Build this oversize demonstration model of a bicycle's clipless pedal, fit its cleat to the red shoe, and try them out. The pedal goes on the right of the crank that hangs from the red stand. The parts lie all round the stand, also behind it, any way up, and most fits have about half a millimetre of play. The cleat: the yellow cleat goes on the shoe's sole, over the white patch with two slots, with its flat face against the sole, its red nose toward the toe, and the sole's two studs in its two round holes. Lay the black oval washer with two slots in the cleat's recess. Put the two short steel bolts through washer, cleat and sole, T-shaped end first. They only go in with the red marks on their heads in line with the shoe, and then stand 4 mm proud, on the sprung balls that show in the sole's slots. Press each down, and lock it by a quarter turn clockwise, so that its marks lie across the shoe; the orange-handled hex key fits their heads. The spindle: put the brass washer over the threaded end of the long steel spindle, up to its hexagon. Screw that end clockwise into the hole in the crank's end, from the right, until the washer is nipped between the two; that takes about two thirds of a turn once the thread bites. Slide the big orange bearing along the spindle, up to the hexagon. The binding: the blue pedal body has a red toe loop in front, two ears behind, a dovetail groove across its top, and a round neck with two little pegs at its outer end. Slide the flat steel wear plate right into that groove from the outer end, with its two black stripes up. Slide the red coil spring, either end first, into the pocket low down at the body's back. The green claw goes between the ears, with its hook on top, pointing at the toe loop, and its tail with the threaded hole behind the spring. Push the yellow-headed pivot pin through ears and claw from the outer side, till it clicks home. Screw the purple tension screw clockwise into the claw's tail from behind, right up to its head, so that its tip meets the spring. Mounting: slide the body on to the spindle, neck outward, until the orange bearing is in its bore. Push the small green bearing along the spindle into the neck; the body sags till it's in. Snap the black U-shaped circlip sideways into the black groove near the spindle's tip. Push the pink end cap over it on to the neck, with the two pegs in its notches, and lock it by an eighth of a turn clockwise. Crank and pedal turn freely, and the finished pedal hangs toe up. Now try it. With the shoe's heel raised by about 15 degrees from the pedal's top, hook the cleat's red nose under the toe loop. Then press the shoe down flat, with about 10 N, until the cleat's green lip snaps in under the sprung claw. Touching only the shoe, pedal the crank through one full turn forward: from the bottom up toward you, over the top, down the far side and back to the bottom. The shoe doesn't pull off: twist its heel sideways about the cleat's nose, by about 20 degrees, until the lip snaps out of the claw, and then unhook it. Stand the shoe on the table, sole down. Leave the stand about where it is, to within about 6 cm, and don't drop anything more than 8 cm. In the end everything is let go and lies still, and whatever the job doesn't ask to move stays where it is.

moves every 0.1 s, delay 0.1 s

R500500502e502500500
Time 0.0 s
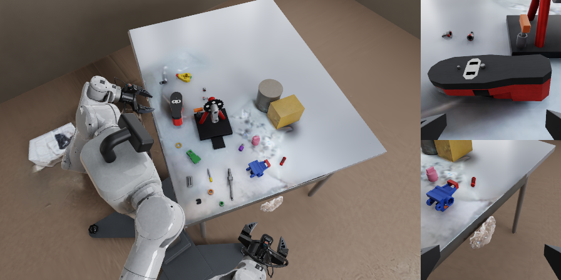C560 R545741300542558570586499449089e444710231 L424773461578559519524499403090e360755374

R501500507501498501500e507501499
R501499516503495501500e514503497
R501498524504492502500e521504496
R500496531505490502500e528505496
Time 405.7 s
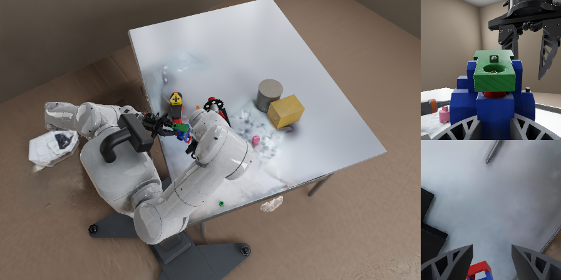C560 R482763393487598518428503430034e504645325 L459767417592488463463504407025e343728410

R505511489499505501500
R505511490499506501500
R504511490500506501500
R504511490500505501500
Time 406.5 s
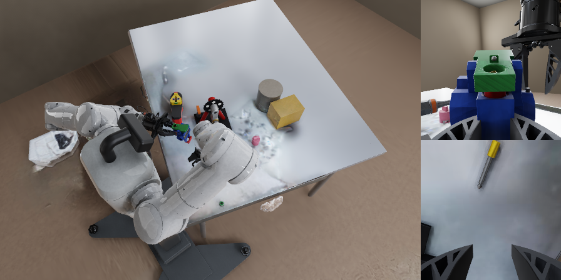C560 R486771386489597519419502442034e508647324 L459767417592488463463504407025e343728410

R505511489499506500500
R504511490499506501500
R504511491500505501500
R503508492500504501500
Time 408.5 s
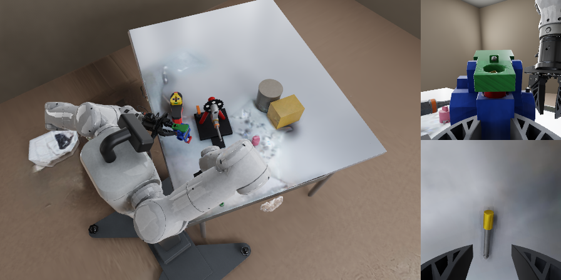C560 R495787372494598521405501470034e517655321 L459767417592488463463504407025e343728410

R501504496
R502504497500502500500
R501503497
R500503497499502500500
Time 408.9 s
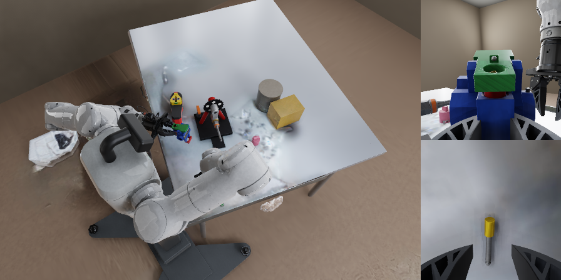C560 R496788371494597522404501472034e517656321 L459767417592488463463504407025e343728410

R500503498
R500503498
R501503497500501500500
R502503497
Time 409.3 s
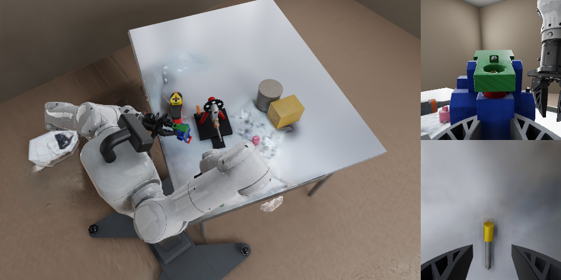C560 R496789370495598521403500474034e518657321 L459767417592488463463504407025e343728410

R501503497500502501500
R501504498
R501504498e499501503
R501503498500502500500
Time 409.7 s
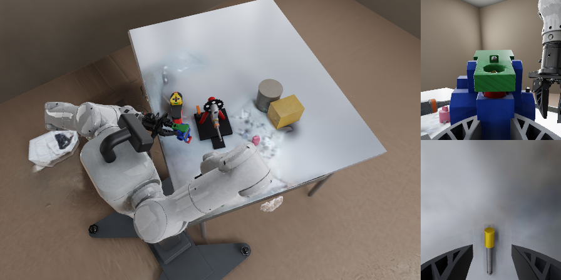C560 R496790369494598521403500476034e518658320 L459768417592488463463504407025e343728410

R501502498
hold
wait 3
R500505500
R499508501
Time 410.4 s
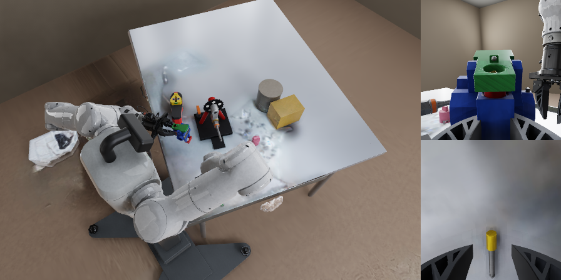C560 R497791368495598521403500478034e518658321 L459768417592488463463504407025e343728410

R500506501
R500505502
R501507503500499500500
R500507502
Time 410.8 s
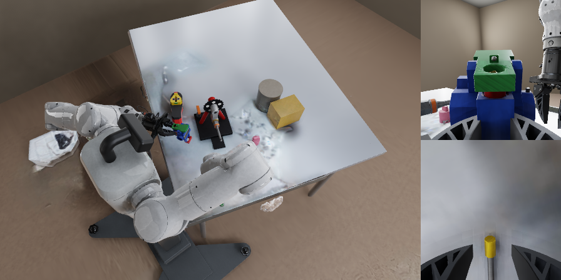C560 R496794369495598521403500478034e519660323 L459768417592488463463504407025e343728410

R500506502
R500506502500499500500
R501506502
R500505501
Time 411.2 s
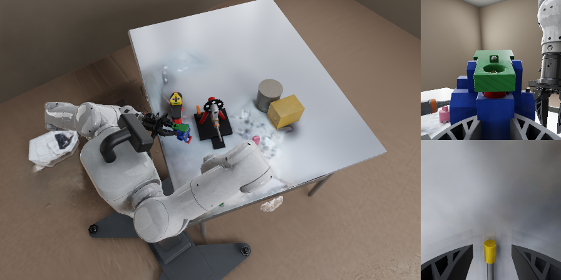C560 R496796369494598521403499477034e520662324 L459768417592488463463504407025e343728410

R500503501
R501503501
R501503502
R500504502
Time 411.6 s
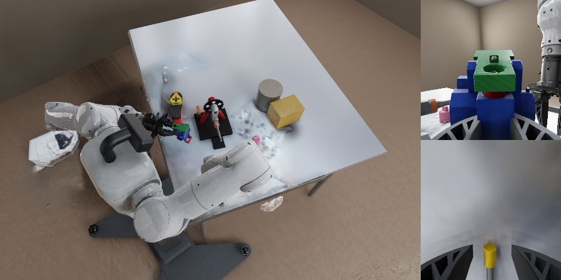C560 R496798370494598521403499477034e520664325 L459768417592488463463504407025e343728410

R500504502
R500503502
R500503502501499499500
R500503502
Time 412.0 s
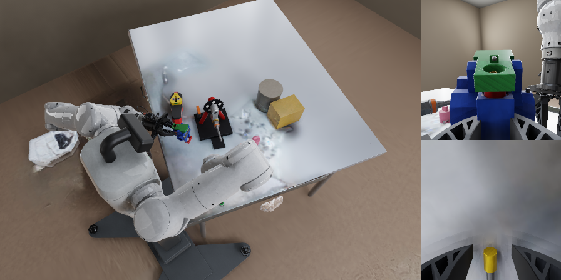C560 R496799370494598521403500476034e520665326 L459768417592488463463504407025e343728410

R500503501
R500503501
R501503501
R500504501
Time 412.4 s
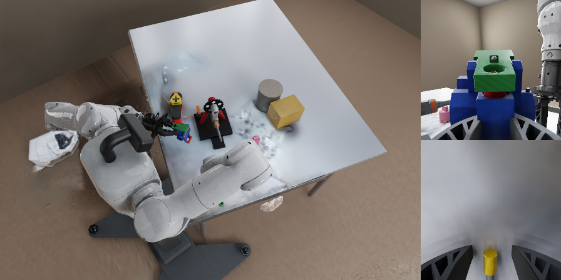C560 R496800370495597522403500476034e521666327 L459768417592488463463504407025e343728410

R501504501
R500502501
hold
R501500501500500500466
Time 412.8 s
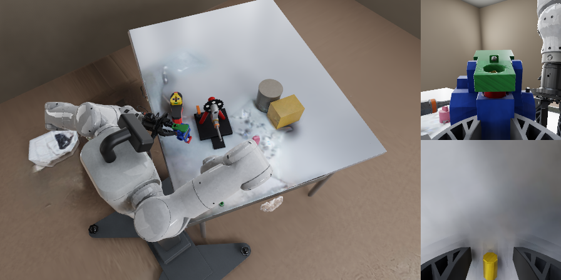C560 R496801370495597522403500476034e521667328 L459768417592488463463504407025e343728410

R501500501500500500466
R500500501500500500481
R500500501500500500490
R500500500500500500490
